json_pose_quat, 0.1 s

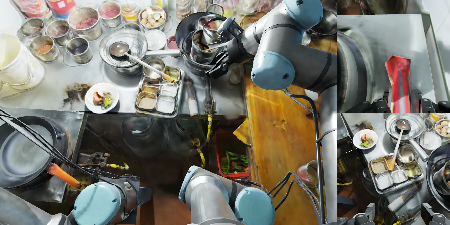R 446 -123 443, 21 36 -91, 87 -50 0, 77. L 205 944 85, -42 0 -91, 3 100 -1, 42. Camera 48 16 988, 38 2 -93, 3 -100 -1
{"right": {"position": [0.446, -0.123, 0.443], "rotation": [0.107, -0.846, -0.488, -0.186], "gripper": 0.077}, "left": {"position": [0.205, 0.944, 0.085], "rotation": [0.215, -0.016, -0.976, 0.001], "gripper": 0.042}}

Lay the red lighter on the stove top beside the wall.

{"right": {"gripper": 0.076}, "left": {"position": [0.205, 0.944, 0.083], "rotation": [0.215, -0.016, -0.976, -0.001], "gripper": 0.057}}
